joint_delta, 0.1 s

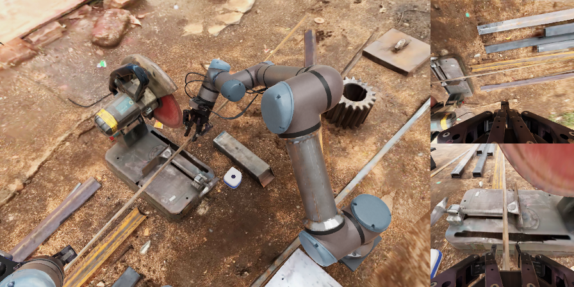R joints 77 -49 86 -110 -55 62, 674 -197 123, -10 61 -79, 99 17 0, 35. L joints 73 -127 111 -104 -81 -14, 371 398 549, 52 0 -85, -1 100 0, 0. Camera 0 272 1277, 42 -37 -83, -67 -74 0

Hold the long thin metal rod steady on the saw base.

R503503503492501503499 L500500500500500500499
